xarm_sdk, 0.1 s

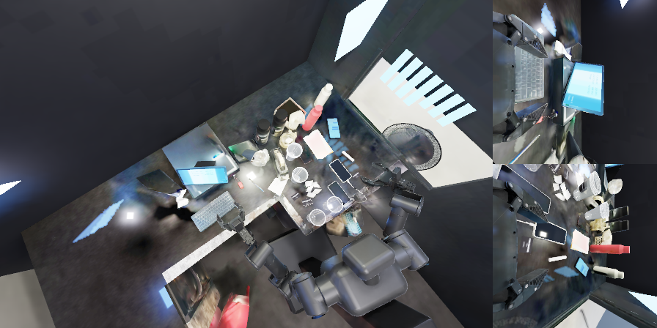R 380 -436 110, 76 30 -58, 37 -93 1, 108. L 481 441 131, 90 27 -33, 27 -96 -4, 108. Camera 349 353 1325, 26 -10 -96, -37 -93 0
right.set_servo_cartesian([380.1, -435.7, 110.4, 179.4, -54.8, 22.4])
right.set_gripper_position(850)
left.set_servo_cartesian([480.5, 440.7, 131.0, -172.4, -70.5, 8.7])
left.set_gripper_position(850)

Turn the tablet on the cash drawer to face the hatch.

left.set_servo_cartesian([521.6, 452.7, 132.5, -176.2, -74.0, 18.4])
